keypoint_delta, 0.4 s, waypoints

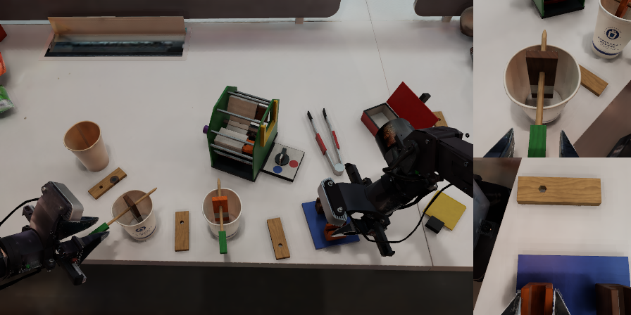R 156 671 308, -57 81 -11, -18 0 98, 20. L -258 612 284, 61 56 56, 69 -2 -73, 29. Camera 711, -3 82 57, 100 4 0

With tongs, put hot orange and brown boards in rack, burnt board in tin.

R494500486490500543507500522 L500500500503500497497500503
